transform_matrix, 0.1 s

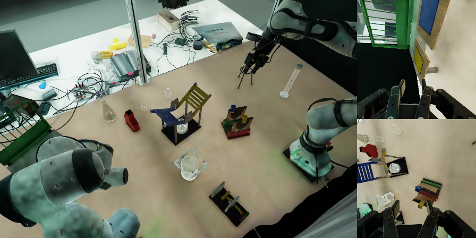R 406 -372 377, -1 42 -91, -5 -91 -42, 61. L 428 678 148, 50 81 -30, -15 -26 -95, 40. Camera -189 381 1154, 52 -29 -80, -49 -87 0
right matrix: 0.999 -0.053 -0.006 0.406 -0.046 -0.906 0.420 -0.372 -0.027 -0.419 -0.908 0.377; gripper: 0.061
left matrix: 0.853 -0.151 0.500 0.428 -0.522 -0.260 0.812 0.678 0.007 -0.954 -0.301 0.148; gripper: 0.040

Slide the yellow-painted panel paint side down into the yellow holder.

right matrix: 0.999 -0.053 -0.005 0.406 -0.046 -0.906 0.420 -0.372 -0.027 -0.419 -0.907 0.377; gripper: 0.062
left matrix: 0.852 -0.138 0.504 0.429 -0.523 -0.225 0.822 0.677 0.000 -0.964 -0.264 0.139
